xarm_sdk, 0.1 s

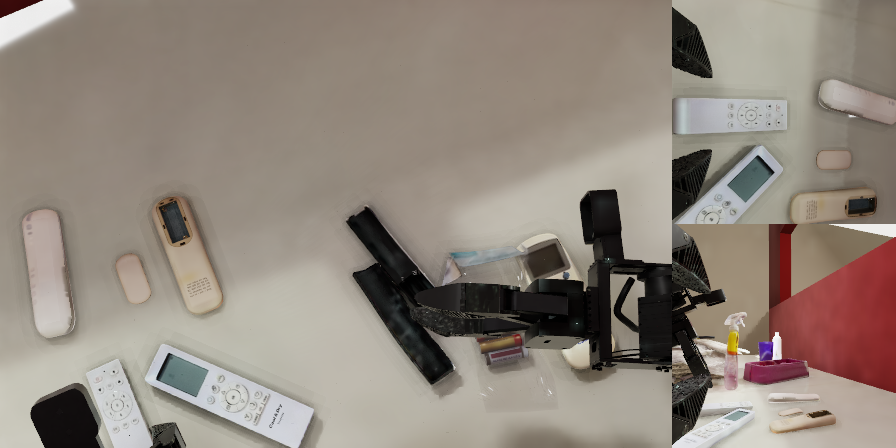R 303 -121 192, 42 91 0, 0 0 -100, 74. L 301 199 68, 42 1 -91, 3 -100 0, 67. Camera 154 16 1181, 25 -10 -96, -38 -92 0
right.set_servo_cartesian([302.6, -121.0, 192.2, -90.3, 0.1, -25.1])
right.set_gripper_position(663)
left.set_servo_cartesian([301.3, 198.5, 67.8, 179.7, -25.0, 2.1])
left.set_gripper_position(599)

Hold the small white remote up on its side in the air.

right.set_servo_cartesian([302.7, -121.0, 192.2, -90.3, 0.1, -25.1])
right.set_gripper_position(668)
left.set_servo_cartesian([296.1, 203.4, 67.8, 179.7, -25.2, 2.0])
left.set_gripper_position(609)
